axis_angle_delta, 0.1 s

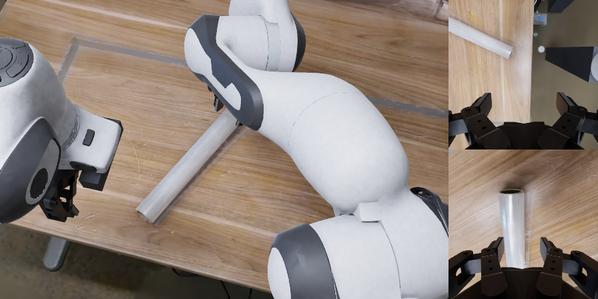R 608 84 110, -25 10 -96, -44 -90 2, 48. L 333 255 294, -1 0 -100, -100 -2 1, 85. Camera 115 -26 1042, 40 10 -91, 24 -97 0

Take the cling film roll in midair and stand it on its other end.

right position: 0.7 1.5 -0.5; rotation: 0.69 0.69 0.20 4.9; gripper: 8.5
